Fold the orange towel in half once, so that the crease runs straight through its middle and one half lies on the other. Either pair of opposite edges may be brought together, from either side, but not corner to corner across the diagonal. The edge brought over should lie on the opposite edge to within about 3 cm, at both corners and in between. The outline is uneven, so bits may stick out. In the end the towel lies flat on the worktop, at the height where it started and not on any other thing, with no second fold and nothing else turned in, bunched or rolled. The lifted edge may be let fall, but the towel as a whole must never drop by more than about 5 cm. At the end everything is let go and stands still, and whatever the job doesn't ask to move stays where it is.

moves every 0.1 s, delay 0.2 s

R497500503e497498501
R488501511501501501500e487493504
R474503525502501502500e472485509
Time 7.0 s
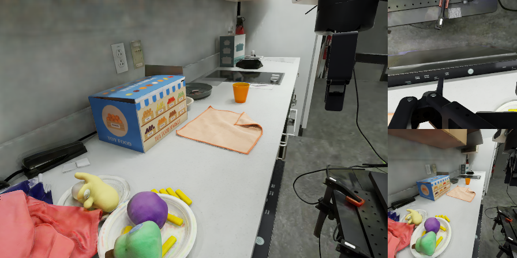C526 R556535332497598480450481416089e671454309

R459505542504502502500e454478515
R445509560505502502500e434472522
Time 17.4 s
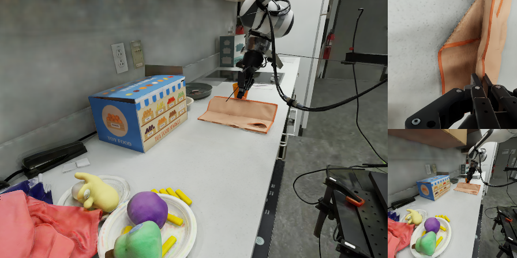C526 R543569455464587467450452428009e606466372

R497513512499499503492
R496510511
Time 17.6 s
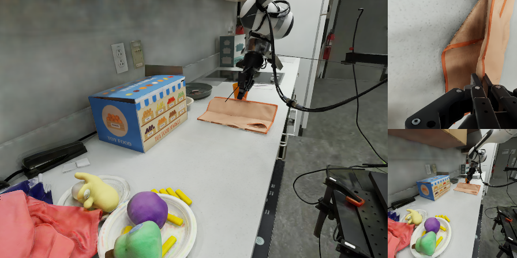C526 R544571456464587467450451428009e606467373

R496508510
R495506509
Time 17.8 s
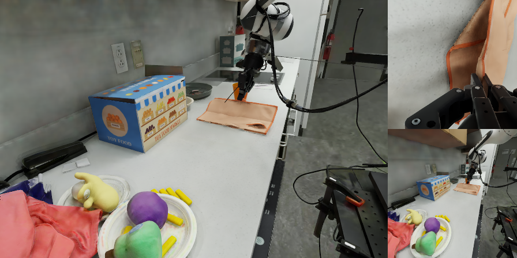C526 R544572456463587466450451429009e606468374

R495505508
R495505508
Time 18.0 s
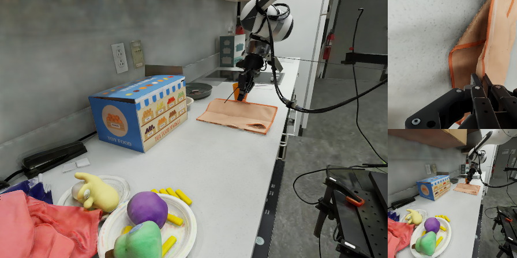C526 R544572456463587466450451429009e606468374

R495505508
R496505507
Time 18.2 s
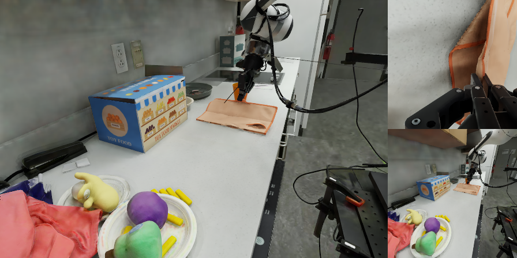C526 R543572457463586466451451428009e606468375

R498504505
R499502503
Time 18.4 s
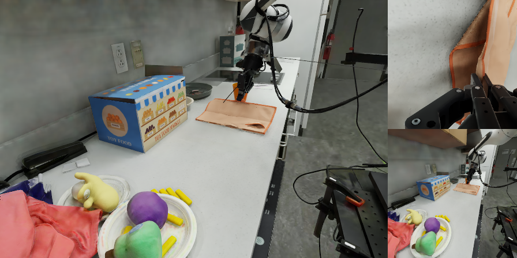C526 R543572458462586466451450428009e606469376

hold
hold
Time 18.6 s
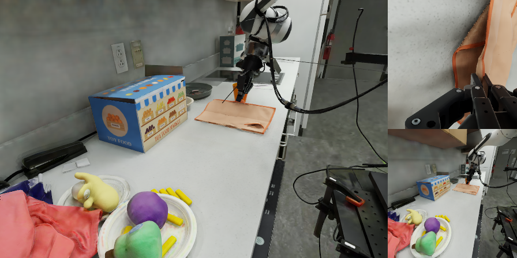C526 R543573458462586466452450428009e606470377

R500498499
hold
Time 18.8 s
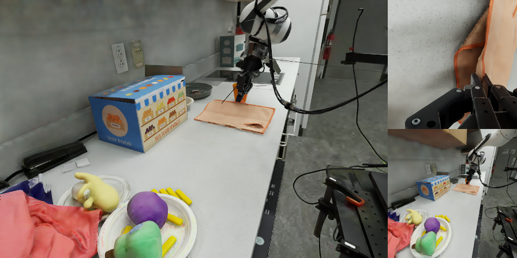C526 R543573459462586466452450428009e606470377

hold
hold
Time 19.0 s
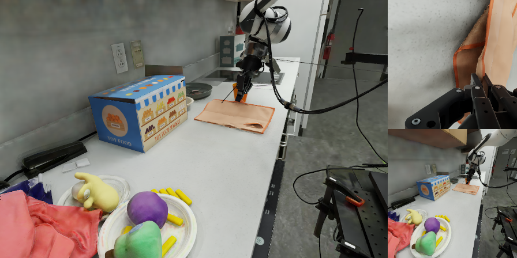C526 R542573459462586466452450428009e606470377

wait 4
R501499499500500500537
R501499499500500500537
R502495500500500500535
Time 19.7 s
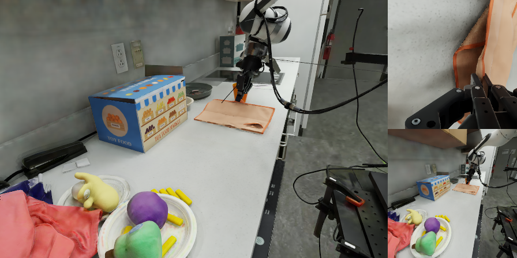C526 R542573459462586466452450428015e606470377

R503491502500500500526
R505478500503500497540
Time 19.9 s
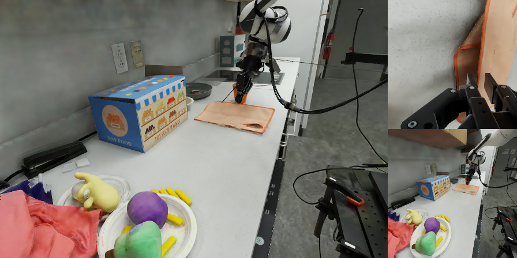C526 R542573459462586466452450428032e606470377

R507466498507500494540
R510453491512500490540
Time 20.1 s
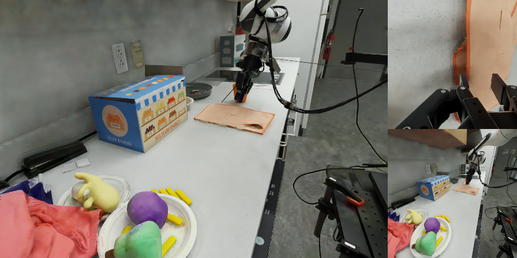C526 R543570459462586466452451427050e606469376

R513445481516501487535
R512448474516502487526
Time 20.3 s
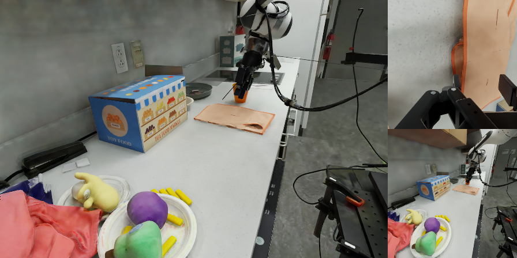C526 R544564459465589471452456424067e607465372

R512454470515503488517
R512472476511503492508
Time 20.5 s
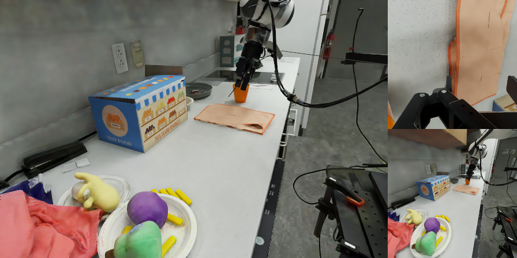C526 R544555456471593477450465421085e609460365

R511489485507503495500
R510501494504503497500
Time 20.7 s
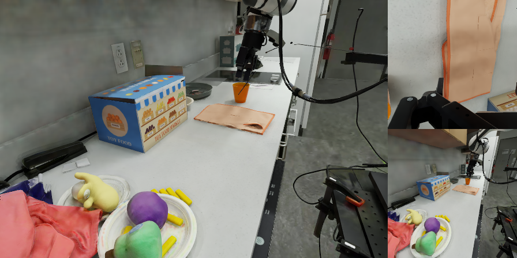C526 R545549452473595482449470420089e611455359

R509507500503503497500
R506508502503502497500
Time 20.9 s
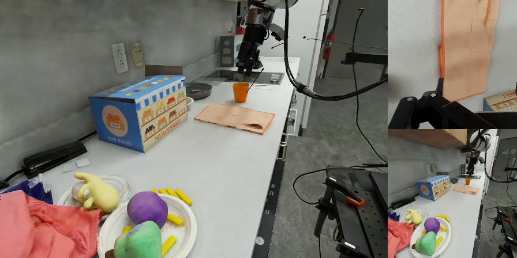C526 R545548451473595483448471420089e612454357

R504506503503502497500
R501503501502502498500
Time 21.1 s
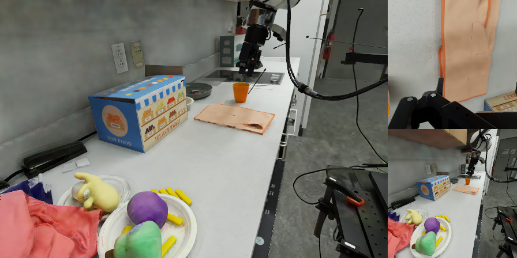C526 R547549451474595483448471420089e612454357

R500500500
R500498500
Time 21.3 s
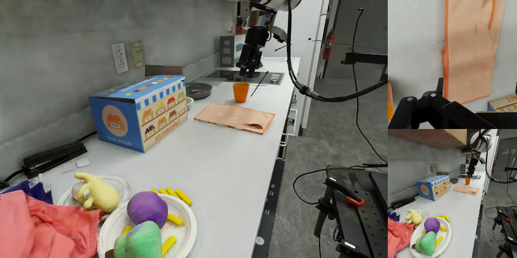C526 R547550452475596485446473420089e612454357

R501498500
R501498500
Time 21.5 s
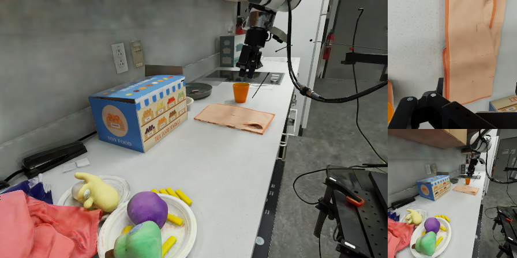C526 R547550452475596485446474420089e612454356

hold
hold
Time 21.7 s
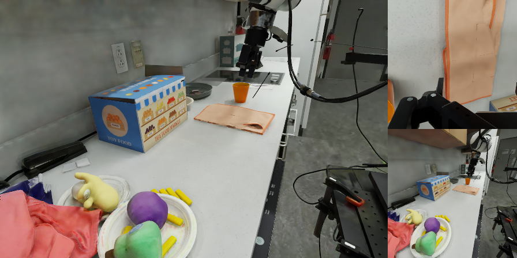C526 R547550452475596486446474420089e612454356

hold
hold
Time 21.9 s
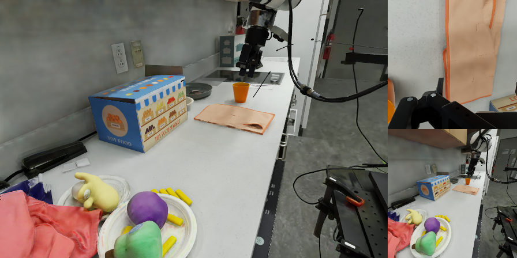C526 R547550452475596486446474420089e612453356

hold
hold
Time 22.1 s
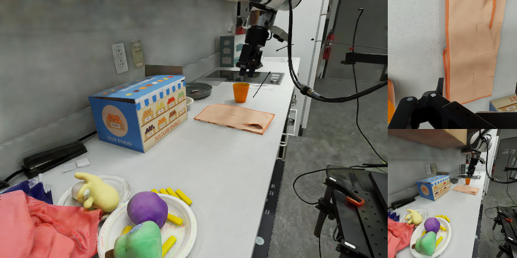C526 R547550452475596485446474420089e612453356

hold
hold
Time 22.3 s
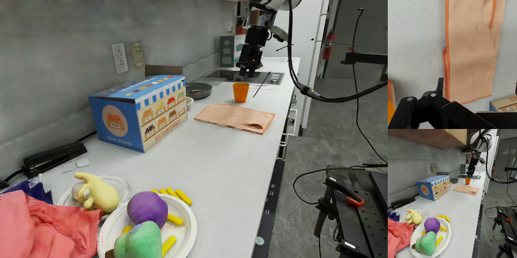C526 R547550452475596485446474420089e612453356

hold
hold
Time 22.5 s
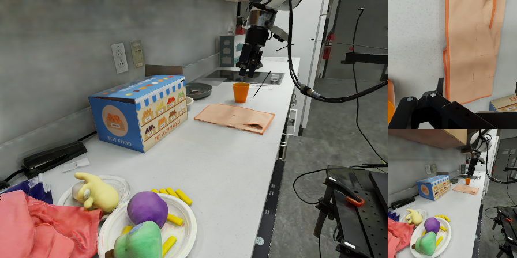C526 R547550452475596485446474420089e612453356

hold
hold
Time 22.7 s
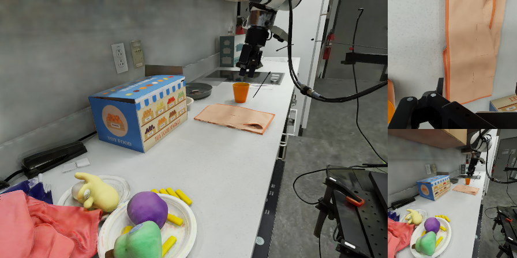C526 R547550452475596485446474420089e612453356

hold
hold
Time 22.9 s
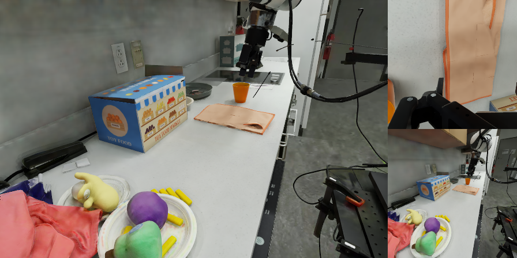C526 R547550452475596485446474420089e612453356

done
